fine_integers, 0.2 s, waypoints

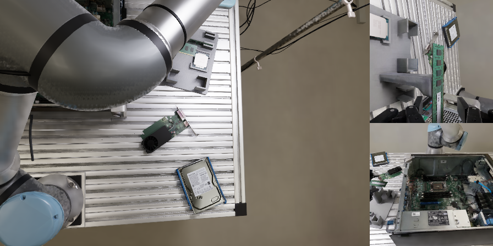R 298 421 154, -19 -81 -56, -13 -54 83, 54. Camera 197 149 867, 20 7 -98, 98 -3 20
29832,42050,15395,21485,-2552,-1361,5419

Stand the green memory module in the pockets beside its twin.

29944,42321,15049,17977,-2127,-1703,5472
